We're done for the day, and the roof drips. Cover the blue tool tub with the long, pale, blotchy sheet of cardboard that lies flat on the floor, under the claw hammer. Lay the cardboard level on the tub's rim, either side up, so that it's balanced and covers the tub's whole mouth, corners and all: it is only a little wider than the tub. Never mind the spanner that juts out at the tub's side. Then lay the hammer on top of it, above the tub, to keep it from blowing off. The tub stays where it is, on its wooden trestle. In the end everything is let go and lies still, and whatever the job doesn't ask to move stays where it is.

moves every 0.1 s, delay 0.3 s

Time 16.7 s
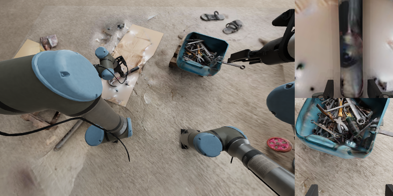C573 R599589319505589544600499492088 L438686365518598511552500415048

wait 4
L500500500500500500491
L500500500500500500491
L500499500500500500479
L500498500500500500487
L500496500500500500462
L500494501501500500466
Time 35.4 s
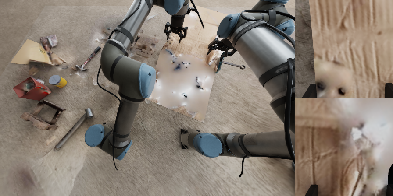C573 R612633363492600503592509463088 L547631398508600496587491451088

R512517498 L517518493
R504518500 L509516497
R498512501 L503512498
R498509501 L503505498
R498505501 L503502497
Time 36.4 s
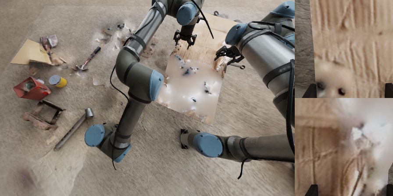C573 R626642359492600503592509462088 L562641395507600495586492450088

R506499497 L493496504
R509499495 L490496506
R507498497 L492496504
R503498498 L496497502
R500498500 L499497501
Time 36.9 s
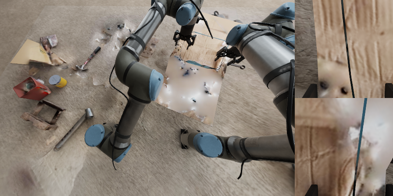C573 R628642358492600503592509463088 L561641395507600495586491450088

R500498500 L499497501
R500498500 L499496501
R500498500 L499498501
L499498501
L499498501
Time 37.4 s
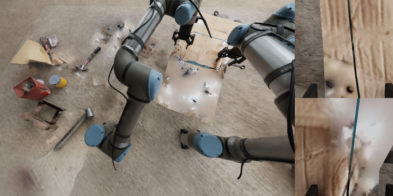C573 R629642357492600503592509463088 L560641396507600495586491450088

hold
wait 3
R505488497 L494486503
R511476494 L488473506
R524460486 L467465509
R532455480 L451470509501500500500
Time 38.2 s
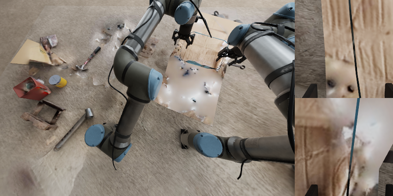C573 R629642357492600504592509463088 L559640396507600495586491450088

R544456471 L432481506502500499500
R550463467 L427488504504500499500
R553468464 L421497501504500499500
R551469465 L422496501504500499500
R541475471 L422497501504500498500
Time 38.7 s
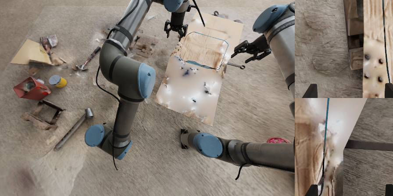C573 R642624349492600504592509462088 L540627399508600497586492450088

R533480477 L423498501504500499500
R517490488 L423500502504500499500
R508497495 L422501502504500499500
R501502500 L422503502504500499500
R501502500 L422504502504500499500
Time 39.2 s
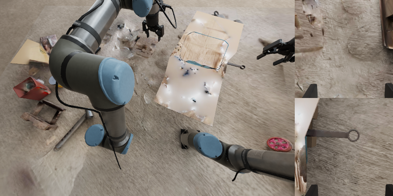C573 R661612335492600504592509462088 L504626400510599504586493449088

R501502500 L423507502504500499478
R501502500 L422509503503500498478
L423511503503500499480
L423512503503499499495
L424514503504499499500
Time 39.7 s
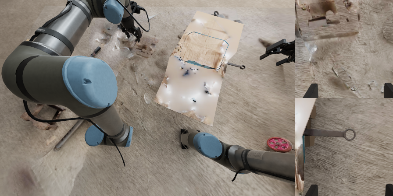C573 R662612335492600504592509463088 L468628401512599510586495449078

L424515504504500499500
L424517504504500499500
L425518504503500499500
L424518503503500499500
L425518504503500499500
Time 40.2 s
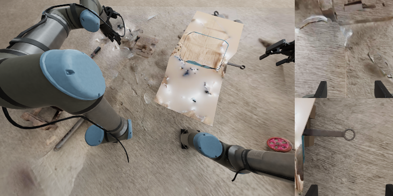C573 R663612335492600504592509463088 L432634403513598515586496449066

L424519504503500499500
L424520504503500498500
L424520504503500499500
L423519504504500499500
L424518505504500499500
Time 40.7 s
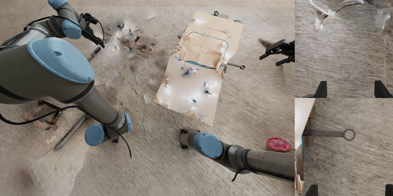C573 R663612335492600504592509463088 L397641404515597521586498449066

L423518505504500498500
L426518505503500499500
L427518504503500499500
L440516503
L451513502502499499500
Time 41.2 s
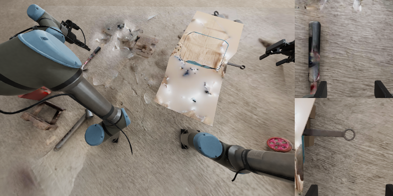C573 R663612335492600504592509463088 L362649406517595526586499449066

L475508502
L489504501
L500502501
hold
hold
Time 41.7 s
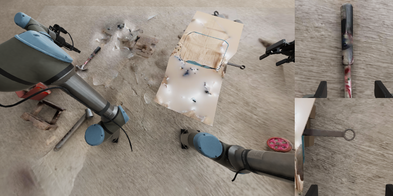C573 R663612335492600504592509463088 L340654407517594529587500450066

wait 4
L503514505
L506529509
L510549515
L511557516
L510555516
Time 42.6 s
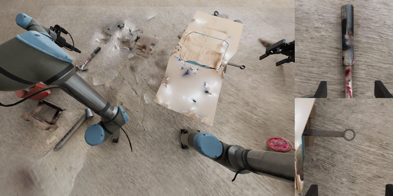C573 R663612335492600504592509463088 L340657408517594530586500450066

L509546513
L508539511
L507536510
L505525506500500500492
L503514503500500500492
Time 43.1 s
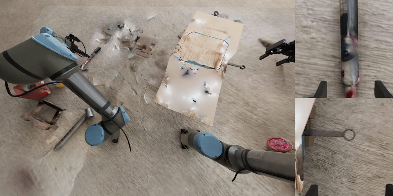C573 R663612335492600504592509463088 L345679415517594530586500450066

L501503500500500500483
L501502499499500499490
L500501499499500500482
L500500500500500500490
L500500499500500500479
